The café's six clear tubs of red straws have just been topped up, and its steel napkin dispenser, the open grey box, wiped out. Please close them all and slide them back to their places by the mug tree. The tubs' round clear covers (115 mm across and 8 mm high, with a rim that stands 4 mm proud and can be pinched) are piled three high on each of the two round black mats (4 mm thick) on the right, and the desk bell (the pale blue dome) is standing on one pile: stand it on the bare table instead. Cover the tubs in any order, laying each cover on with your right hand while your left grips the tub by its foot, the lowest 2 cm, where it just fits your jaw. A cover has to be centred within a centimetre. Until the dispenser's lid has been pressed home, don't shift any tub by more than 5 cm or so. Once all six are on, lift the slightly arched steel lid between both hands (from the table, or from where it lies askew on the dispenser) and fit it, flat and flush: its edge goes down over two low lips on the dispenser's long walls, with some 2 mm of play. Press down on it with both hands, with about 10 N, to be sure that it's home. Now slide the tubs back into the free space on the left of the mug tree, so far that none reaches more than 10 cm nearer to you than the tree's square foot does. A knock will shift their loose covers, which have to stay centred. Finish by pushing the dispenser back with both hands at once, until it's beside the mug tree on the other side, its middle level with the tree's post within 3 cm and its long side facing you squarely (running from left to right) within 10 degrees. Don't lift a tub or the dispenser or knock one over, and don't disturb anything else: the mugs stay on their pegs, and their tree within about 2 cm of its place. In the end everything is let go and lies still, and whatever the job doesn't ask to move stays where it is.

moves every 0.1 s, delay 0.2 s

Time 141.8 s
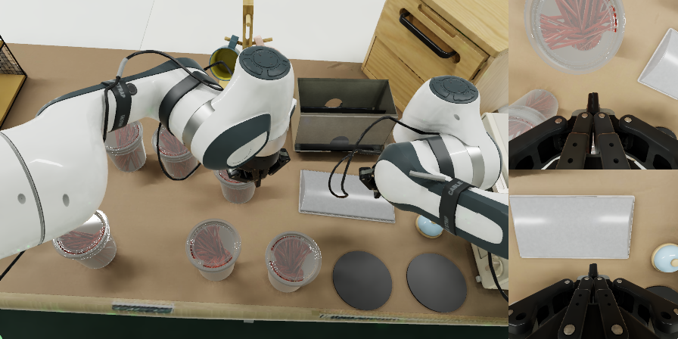C559 R577690350500600505600501491000e604580239 L510676348500600508595497530000e422585265

R536513513506499499500 L527512530519513507500
R536515514506499498500 L525515528518512506500
R535517514505498498500 L522522526516511505500
R533519514505498498500 L519527524515510504500
R528520512504498498500 L515534521513508503500
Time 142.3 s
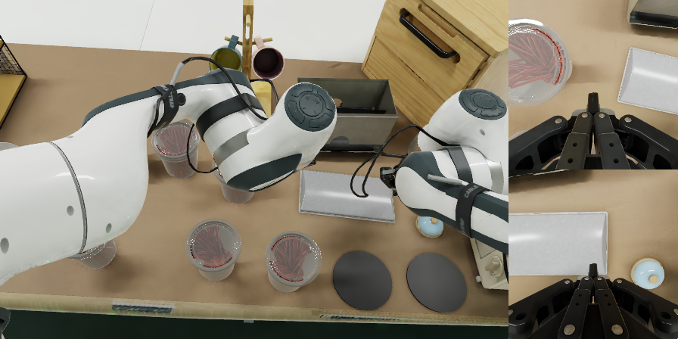C559 R590694355500599512599501489000e605580240 L522677356499594533600498509000e428587267

R524520511503498497500 L512539518512507503500
R518519508502498497500 L510543516511506502500
R514516506502498498500 L508543515509505502500
R509512504501498498500 L503534512506503502500
R507508502501498498500 L500531511505502501500
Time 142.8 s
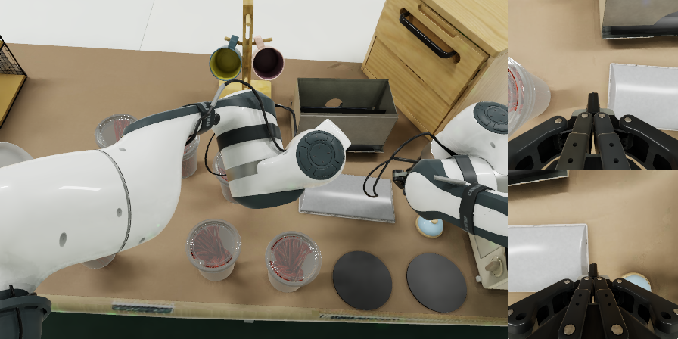C559 R599701358501599517599501488000e604580244 L531687362503587549600499495000e434590270

R504506501 L498527510505501501500
R504504501500498498500 L497525509505501501500
R504504500 L496522507503500501500
R504503501 L495521506
R504502501 L494519507502499501500
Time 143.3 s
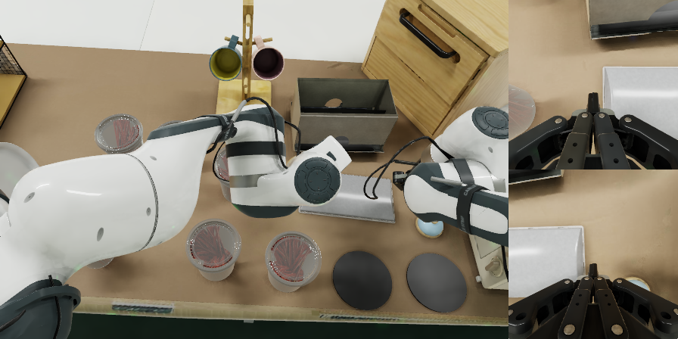C559 R600703359501598518599501488000e604580246 L534695364506584554599500490000e439592273

R504502501 L494519507
R504502501 L494519507502499501500
R503502501 L494517506
R502501501 L493517505
L492517505
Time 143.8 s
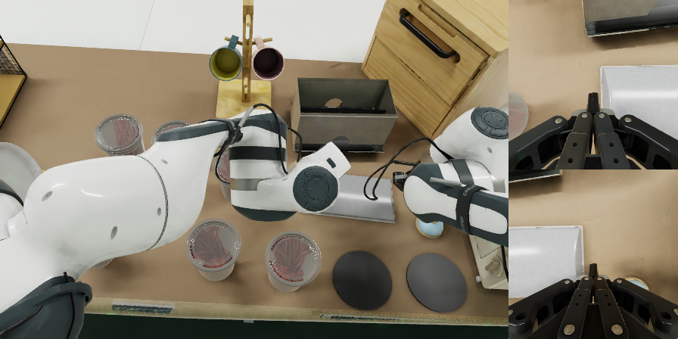C559 R601704359502598517599500488000e604580246 L535699365507583555599500487000e441594274

L492515505
L492513505
L492511505
L492510505
L493509504
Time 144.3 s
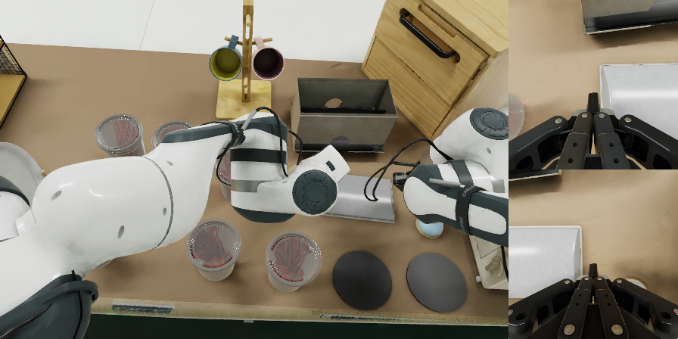C559 R601704359502598517599499490000e604580247 L535701365507583556599500487000e442595274

L495506502
L497503501
hold
hold
hold
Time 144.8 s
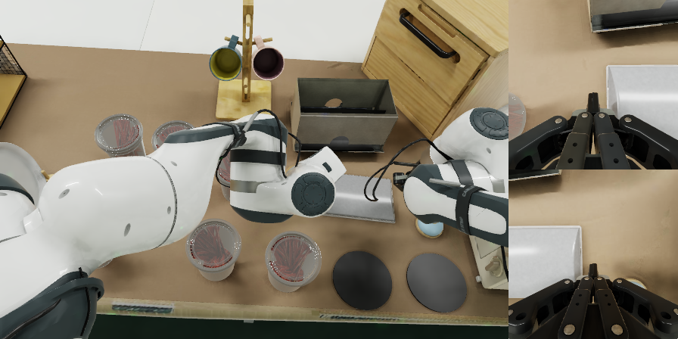C559 R601704359502598517599499490000e603580247 L533704366505583556599501489000e443595275

R500505500 L500504500
R500510500 L500508500
R499520500 L501519500
R498529499 L502528501
R498531498 L502530501
R498530497 L502528501
R498521497 L502519501
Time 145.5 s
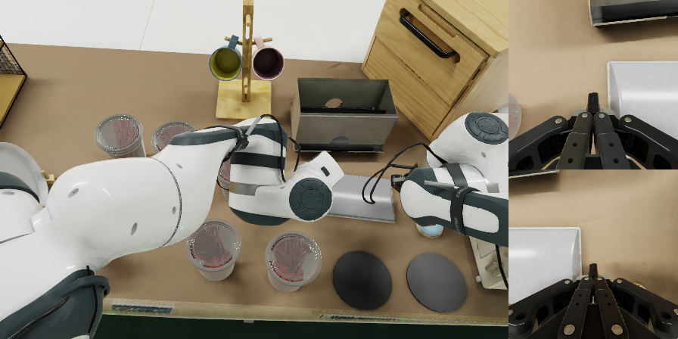C559 R601708360503598518599499490000e603580250 L533708366505582556599501489000e444596276

R497514498 L503510501
R496507498 L503503502
R495504498 L503502501
R495503497 L503502501
R495503497 L503502501
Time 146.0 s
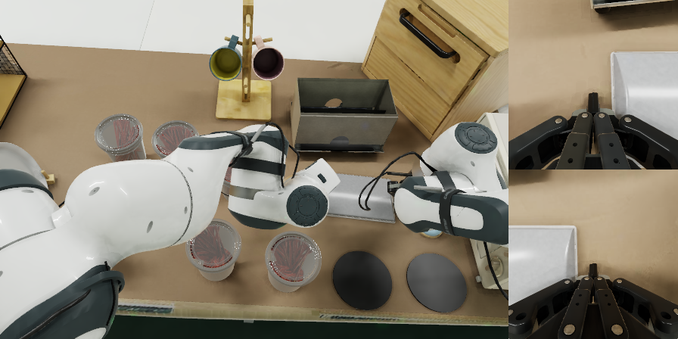C559 R602714360504598518599497490000e601580255 L533714366506583556599501489000e446598278

R492503497 L507502501
R489503497 L510502500
R484503497 L515502499501500499500
R481502497500500502500 L518502498501501499500
R478502497 L521502497500501498500
R477502497500501503500 L522502497
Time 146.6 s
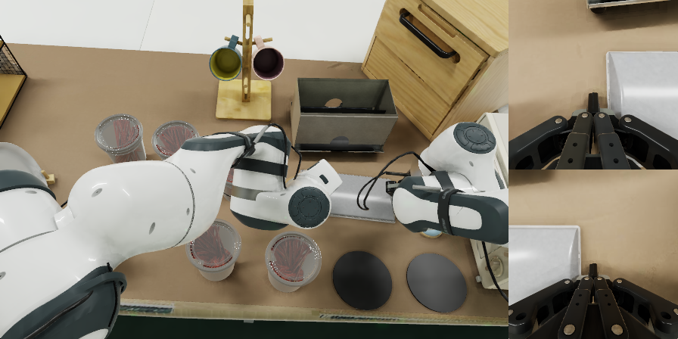C559 R600714360504598518600498491000e601580255 L535714365506583556599500489000e447599278

R476502497500501503500 L524502496500502497500
R472502497500501503500 L528502495500502497500
R472502497 L528502495500502497500
R472502497 L528502495500503497500
R472499497 L528498495500503497500
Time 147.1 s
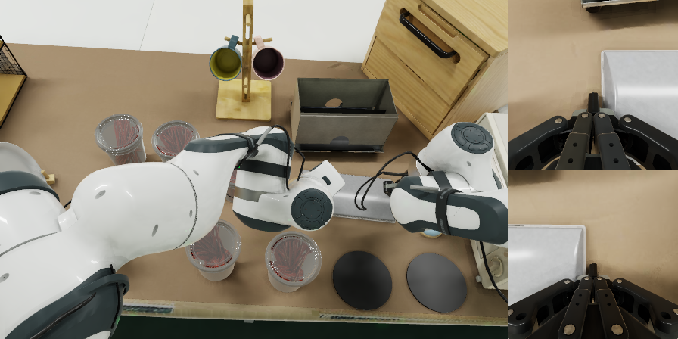C559 R599714360503598518600499491000e601580255 L536714365507582556599500489000e447599277

R472497498500500503500 L528494496501503497500
R472490499501500503500 L529487497501503497500
R472484501501500503500 L529479498501503496500
R471475502501500503500 L529470499501503496500
R471466502501500503500 L529461499501503497500
R471456500500500503500 L528450498501503497500
R471448500500499503500 L528442497500503497500
R470441500500499503500 L528435496499503497500
R470437500500499503500 L527431496499503496500
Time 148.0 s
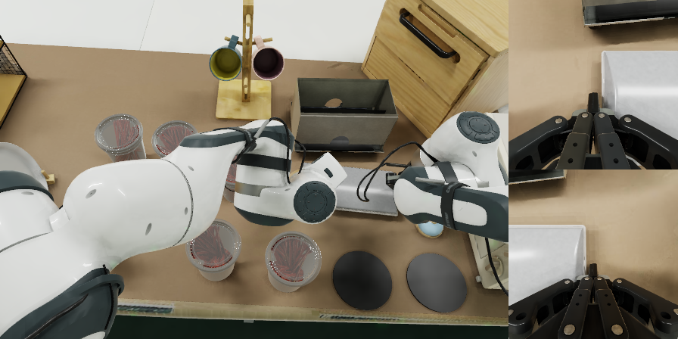C559 R599709362503598519600499490000e601580253 L536709367506582558599500490000e446598277

R469435500500498503500 L527430496499504496500
R468435500500498502500 L526431496499504496500
R468436501499498502500 L526434496498504497500
R468438502499498502500 L526437496498504497500
R468445506499497502500 L526443499498504497500
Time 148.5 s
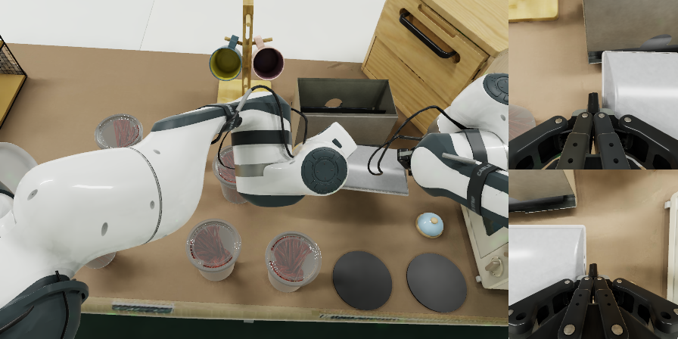C559 R599687366501598519600501490000e605580243 L536687371506581559600500491000e439593273

R467451509499497502500 L526449502498503497500
R466461515499497502500 L525459506498503497500
R465468519498496503500 L524466510498503497500
R464479526497495503500 L523476516497503498500
R463487533497495503500 L523484521497502498500
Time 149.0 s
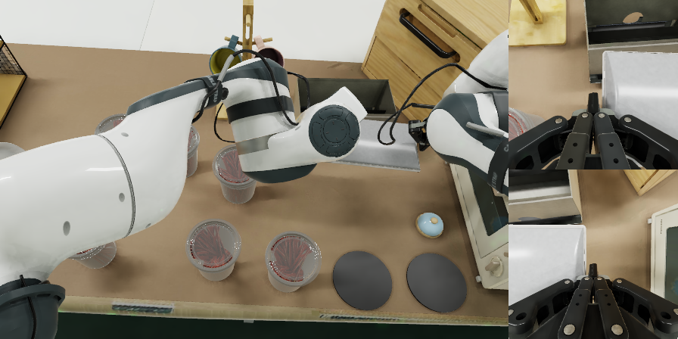C559 R599669371502598521600500491000e605580241 L536669376505580559600499492000e436591272

R463494538497495503500 L523491526497502498500
R464498541496496503500 L525496529497501498500
R464500543496496504500 L525498530497501498500
R464499543496495504500 L525498531498501498500
R463499543497495504500 L526498531498502497500
